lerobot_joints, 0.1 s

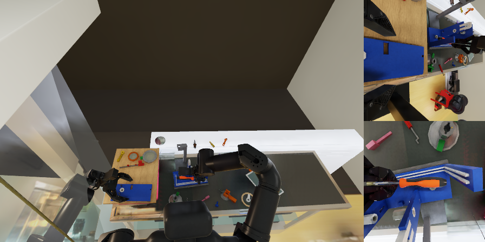R joints 54 -156 -47 -116 -89 50 0, 436 -111 76, 26 1 -96, 96 -7 26, 4. L joints 16 69 19 -116 27 15 -82, 338 277 148, -2 -71 -71, -100 3 0, 103. Camera -85 24 1179, 68 -4 -73, -3 -100 2
{"right_j1.pos": 54.1, "right_j2.pos": -156.0, "right_j3.pos": -47.4, "right_j4.pos": -115.6, "right_j5.pos": -88.6, "right_j6.pos": 49.8, "right_j7.pos": -0.3, "right_grip.pos": 4, "left_j1.pos": 15.8, "left_j2.pos": 69.1, "left_j3.pos": 19.2, "left_j4.pos": -116.1, "left_j5.pos": 26.8, "left_j6.pos": 15.2, "left_j7.pos": -81.9, "left_grip.pos": 100}

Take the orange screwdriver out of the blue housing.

{"right_j1.pos": 51.8, "right_j2.pos": -153.7, "right_j3.pos": -48.2, "right_j4.pos": -118.5, "right_j5.pos": -93.8, "right_j6.pos": 52.0, "right_j7.pos": -3.7, "right_grip.pos": 0, "left_j1.pos": 15.8, "left_j2.pos": 69.1, "left_j3.pos": 19.2, "left_j4.pos": -116.1, "left_j5.pos": 26.8, "left_j6.pos": 15.2, "left_j7.pos": -81.9, "left_grip.pos": 100}
